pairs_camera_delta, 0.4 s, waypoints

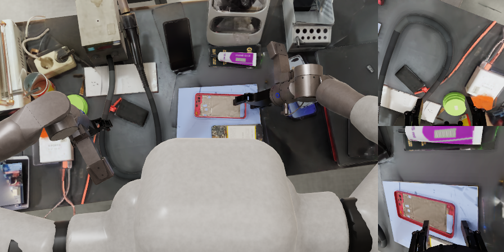R 162 -64 1350, -50 15 85, 86 14 48, 53. L -244 22 1201, 6 18 98, -88 48 -4, 70. Camera 1348, 0 -19 -98

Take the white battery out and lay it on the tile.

R: position x=+6 y=-2 z=+0 rotation rx=-0.1 ry=+10.2 rz=-2.2 grip=+1 | L: position x=+0 y=+0 z=+0 rotation rx=+0.0 ry=+0.1 rz=+0.0
